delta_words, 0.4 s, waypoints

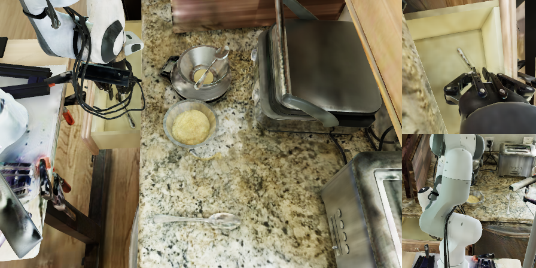R -257 853 575, -11 97 -20, -99 -8 15, 25. Camera 755, 1 89 46, 100 -1 0

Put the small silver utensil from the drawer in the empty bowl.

R right 10 down 20 near 10 tipaway 2 ccw 6 open 12
